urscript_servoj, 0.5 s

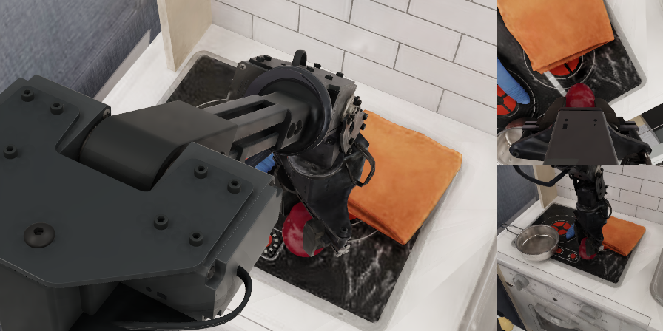R joints 2 12 31 1 47 34, 282 12 43, -3 0 -100, -54 -84 2, 36. Camera -10 -100 607, 47 26 -84, 49 -87 0
servoj([0.0303, 0.2128, 0.5477, 0.0209, 0.8267, 0.5923])
rq_move(91)

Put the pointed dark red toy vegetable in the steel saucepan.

servoj([0.2991, 0.0958, 0.5456, 0.0159, 0.9058, 0.8372])
rq_move(255)
